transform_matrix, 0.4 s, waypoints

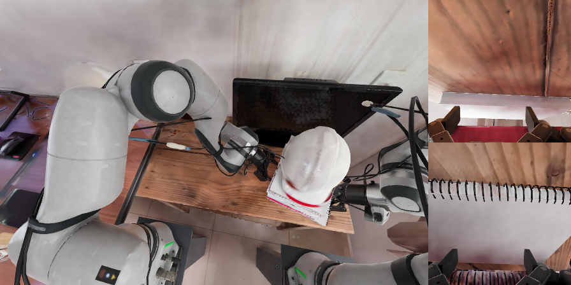R 311 -359 58, 19 59 -79, -95 31 0, 89. L 372 -172 49, -24 -74 -63, 95 -30 -1, 89. Camera 73 10 829, 48 16 -86, 17 -98 -8
right matrix: -0.249 -0.949 0.192 0.311 -0.745 0.314 0.589 -0.359 -0.619 0.004 -0.785 0.058; gripper: 0.089
left matrix: 0.183 0.955 -0.236 0.372 0.598 -0.298 -0.744 -0.172 -0.780 -0.005 -0.625 0.049; gripper: 0.089

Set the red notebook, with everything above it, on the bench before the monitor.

right matrix: -0.197 -0.967 0.164 0.329 -0.738 0.256 0.624 -0.289 -0.646 0.002 -0.764 0.067
left matrix: 0.145 0.968 -0.204 0.369 0.570 -0.250 -0.783 -0.131 -0.809 -0.003 -0.588 0.068
